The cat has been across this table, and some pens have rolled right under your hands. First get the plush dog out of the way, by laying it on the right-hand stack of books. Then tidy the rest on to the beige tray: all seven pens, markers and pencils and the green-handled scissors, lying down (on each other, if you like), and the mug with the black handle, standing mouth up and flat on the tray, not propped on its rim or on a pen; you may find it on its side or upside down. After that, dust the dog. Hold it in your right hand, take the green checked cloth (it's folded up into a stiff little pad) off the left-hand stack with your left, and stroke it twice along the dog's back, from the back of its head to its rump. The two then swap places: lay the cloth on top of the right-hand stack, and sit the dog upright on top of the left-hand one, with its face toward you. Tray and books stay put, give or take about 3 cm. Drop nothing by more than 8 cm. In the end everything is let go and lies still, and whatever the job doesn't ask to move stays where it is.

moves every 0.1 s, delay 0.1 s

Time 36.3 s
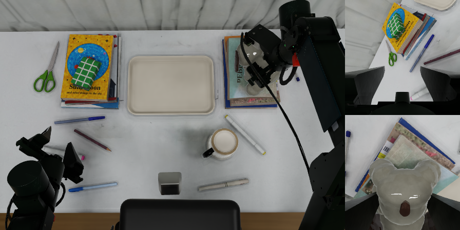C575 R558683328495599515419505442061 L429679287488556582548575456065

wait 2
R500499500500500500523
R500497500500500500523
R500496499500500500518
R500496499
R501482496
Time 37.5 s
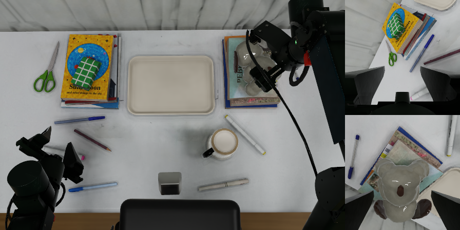C575 R558670321497599514422507438082 L429679287488556582548575456065

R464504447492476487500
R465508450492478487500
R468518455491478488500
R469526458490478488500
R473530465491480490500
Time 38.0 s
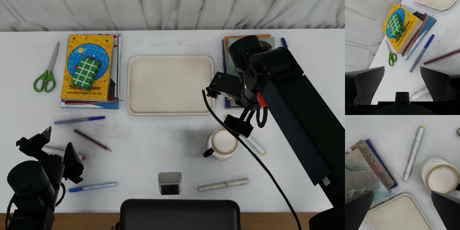C575 R542675297514599502452508413082 L429679287488556582548575456065

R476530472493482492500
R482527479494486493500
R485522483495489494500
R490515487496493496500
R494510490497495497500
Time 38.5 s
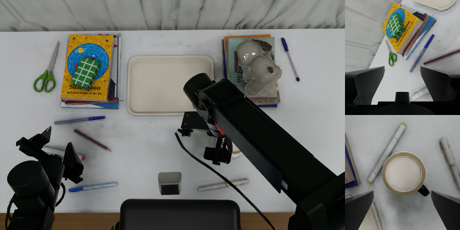C575 R532688285525597496476502403082 L429679287488556582548575456065

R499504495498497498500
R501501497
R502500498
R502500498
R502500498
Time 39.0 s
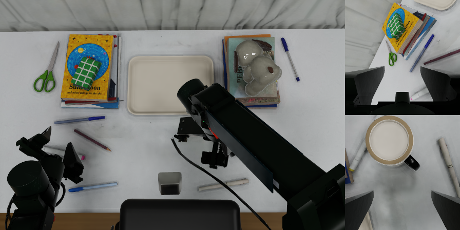C575 R531689284527596495479501402082 L429679287488556582548575456065

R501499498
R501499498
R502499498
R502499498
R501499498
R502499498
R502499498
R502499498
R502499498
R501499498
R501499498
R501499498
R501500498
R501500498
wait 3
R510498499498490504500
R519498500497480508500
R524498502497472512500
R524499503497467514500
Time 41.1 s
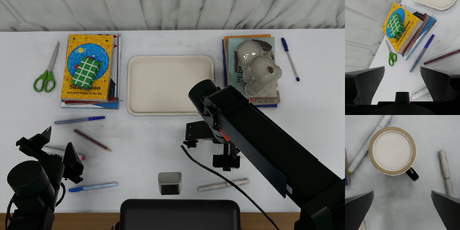C575 R536689283523597495495496400082 L429679287488556582548575456065

R521500503498465514500
R519500503500466513500
R516500503501470511500
R514500503501475509500
R509500502501482507500
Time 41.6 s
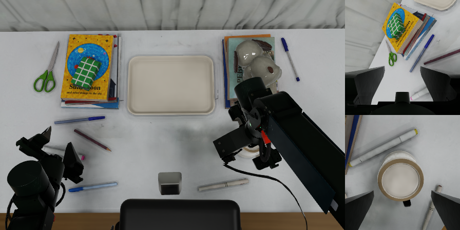C575 R548689284506600499541497409082 L429679287488556582548575456065

R505500501501487506500
R501500501500493504500
R499500501500497503500
R498500501
R497499501
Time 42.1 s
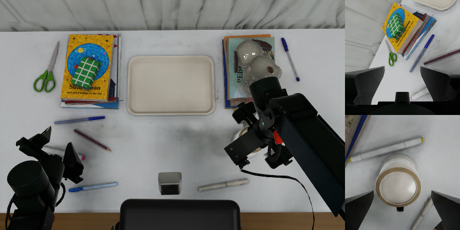C575 R551689284501600500555499416083 L429679287488556582548576456065

R497500501
R498500501
R498499501
R498500501
R498500501
R497499501
R497500501
R498500501
R498499501
R498499501
R498500501
R498500500
R497499501
R497500501
R498500500
R498499501
R498500501
R498500501
R498499501
R497499501
R497500500
R497512501
R497524501
R496525501
R497520501
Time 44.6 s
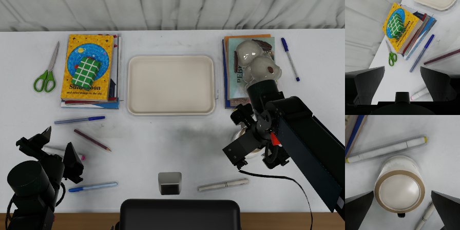C575 R550694284501600500555500416083 L429679287488556582548576456065

R498510502501500502460
R498504502501500502460
R498501500500500501460
R498501500500500501460
R499501500500501501460
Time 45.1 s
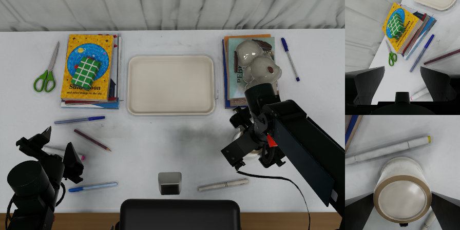C575 R550698285500600500555500416073 L429679287488556582548576456065

hold
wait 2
R498486500 L512499503492509499471
R496471500 L525498506484519498471
R487468502501495510490 L536499506480529497483
R478474504502489520490 L541502503479534495500
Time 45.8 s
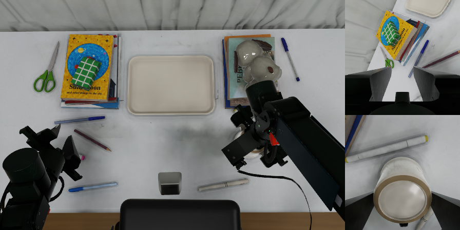C575 R549693285499600500555501417073 L434677290500565576542569441038

R468483504503482529490 L544501502481537492500
R464485507507478534490 L544499502484537490500
R459486509511477538490 L544499502488538488500
R456486509514478539490 L543498501491538485500
R455485509516480539490 L543496501496537482500
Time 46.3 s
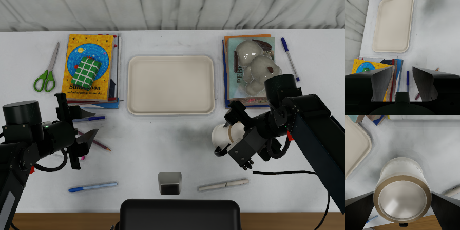C575 R535687287454589501567536435073 L453675294547577544506547412037

R455484509518481540490 L544494501498536479500
R456482510521483541490 L544493502501534476500
R457481510522485541490 L543492502503532473500
R458479510524488540490 L541491502505528471500
R459477509525491540490 L539490501507525470500
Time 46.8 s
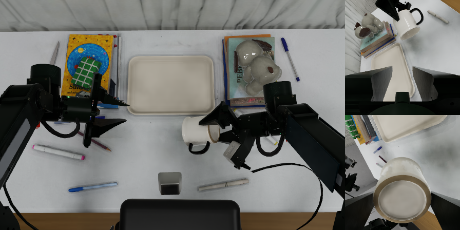C575 R516685291412548503545583467073 L472672298585552508476552418037

R465477508522493535490 L533491500506519472500
R471476508520495531490 L528491500505515475500
R480479505515496523490 L519492499504509481500
R487480502512496517490 L513493498502505486500
R494484500507497510490 L506495499500502492500
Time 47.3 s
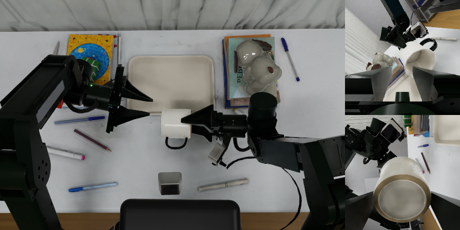C575 R502681295400504505504600495073 L485670299597519487477570432037

R497489498503498504490 L503497498498500496500
R499493498 L502498498497500498500
R499496498 L502498499497499498500
R499496499 L502499499497499499500
R499496499 L501500499497499499500
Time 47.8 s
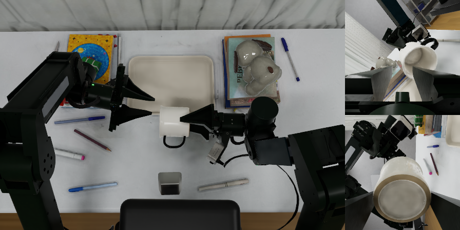C575 R501678295400499504499600498073 L486669299598515486479572434037

R499496499 L501499498497500499500
R499496499 L501498498496500499500
R500496499 L501499498496499499500
R500496499 L501500498496499499500
R500497500 L501500498496499499500
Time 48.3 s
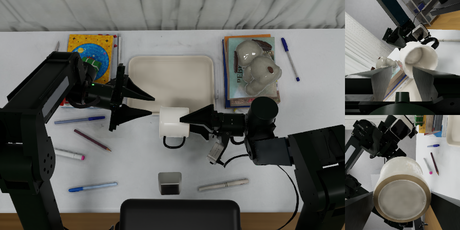C575 R501678294400499503499600498073 L486669299598515486479572434037

R500497500 L501499499496499499500
R500497500 L501499499497500499500
R500497500 L501499498497500499500
R500498500 L501499498496499499500
R500498500 L501500498496499499500
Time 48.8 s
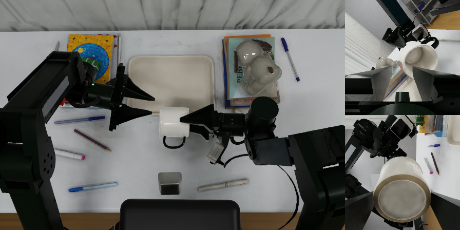C575 R501678294400499503499600498073 L486669300598515486479572434037

L501500498496499499500
L501499498496499499500
L501499499496499499500
L501499499497499499500
L501498499497499499500
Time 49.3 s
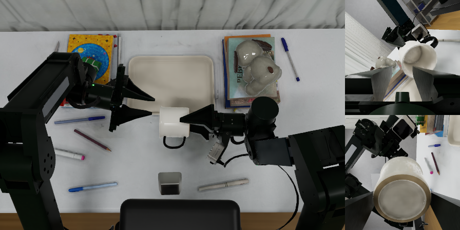C575 R501678294400498503498600499073 L486669299598515486479572434037

L501498499497500499500
L501498498496500499500
L501499498496499499500
L501501498496499499500
L501500498496499499500
